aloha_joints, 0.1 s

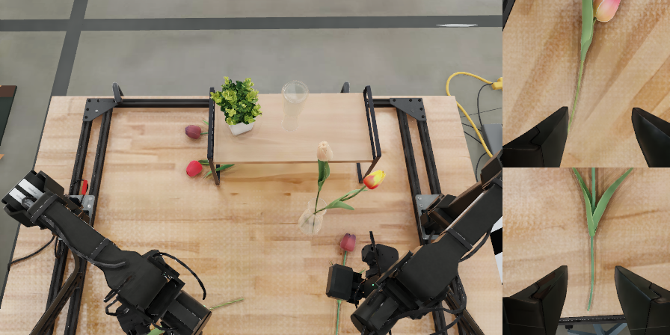R joints 44 92 78 -69 7 145, -194 -214 144, 3 16 -99, -22 -96 -17, 34. L joints -35 108 96 -78 1 113, -208 169 149, -2 -1 -100, 85 53 -2, 45. Camera -300 10 1014, 42 0 -91, 0 -100 0
[-0.619, 1.877, 1.680, -1.361, 0.022, 1.969, 0.56, 0.769, 1.614, 1.356, -1.212, 0.125, 2.529, 0.42]

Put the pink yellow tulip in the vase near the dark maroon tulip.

[-0.715, 1.915, 1.720, -1.371, 0.010, 2.036, 0.56, 0.769, 1.614, 1.356, -1.212, 0.125, 2.529, 0.42]
